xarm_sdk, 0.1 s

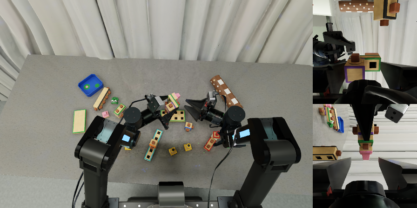R 389 -88 227, 48 88 -1, 2 0 100, 53. L 396 -24 229, 50 -87 -1, 87 50 1, 63. Camera 55 30 936, 43 1 -90, -1 -100 -2
right.set_servo_cartesian([389.3, -87.6, 226.9, 90.6, -0.8, 151.4])
right.set_gripper_position(533)
left.set_servo_cartesian([396.3, -23.5, 229.3, 115.8, 89.2, 55.7])
left.set_gripper_position(637)

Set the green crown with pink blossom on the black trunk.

right.set_servo_cartesian([391.4, -85.3, 227.8, 90.4, -0.3, 151.2])
right.set_gripper_position(538)
left.set_servo_cartesian([396.4, -23.5, 229.5, 111.6, 89.2, 51.5])
left.set_gripper_position(232)
